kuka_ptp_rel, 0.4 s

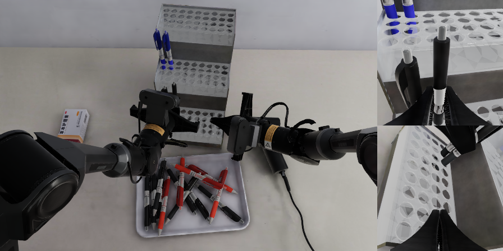R joints 14 127 -56 -57 -49 -24, 424 -38 75, 46 80 -38, 74 -11 66, 0. L joints -35 120 -53 -28 -43 12, 453 71 110, 91 -24 -35, -26 -97 -1, 10. Camera 12 5 718, 52 4 -85, 4 -100 -2

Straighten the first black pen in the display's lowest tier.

R: PTP_REL {A1 -0.10, A2 -0.06, A3 0.00, A4 -0.50, A5 0.16, A6 0.58}
L: PTP_REL {A1 -0.17, A2 1.22, A3 0.02, A4 0.40, A5 -1.20, A6 -0.76}
L: GRIP(0.0)
